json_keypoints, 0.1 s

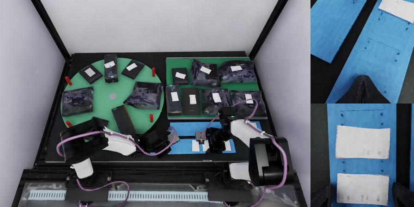R 162 -233 17, -3 36 -93, 100 3 -2, 65. L 160 -54 18, 30 -61 -74, -90 -43 -1, 0. Camera -166 -7 965, 51 2 -86, 2 -100 -2
{"right": {"points": [165.0, -276.2, 128.3, 119.2, -233.8, 17.3, 204.1, -231.2, 15.8]}, "left": {"points": [124.3, 18.9, 106.9, 151.2, -58.0, 18.2, 169.3, -49.4, 18.5]}}

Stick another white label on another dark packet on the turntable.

{"right": {"points": [164.1, -276.2, 125.0, 118.8, -234.1, 14.0, 202.5, -230.9, 12.6]}, "left": {"points": [122.6, 19.6, 94.9, 147.4, -60.4, 8.5, 165.7, -52.4, 8.6]}}
